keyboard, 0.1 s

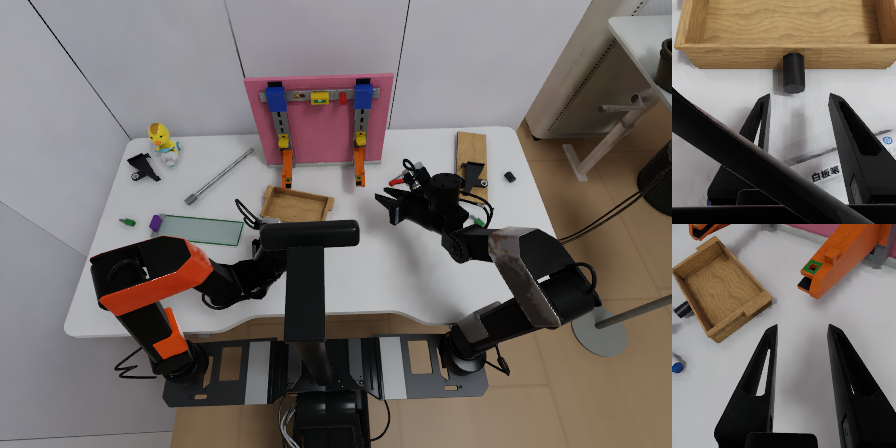R 102 682 466, -66 37 66, 75 21 63, 31. L -136 767 398, 20 50 84, 98 -1 -22, 37. Camera 806, -1 87 49, 100 1 0

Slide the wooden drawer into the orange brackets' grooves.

L> d1 f5 w10 x1
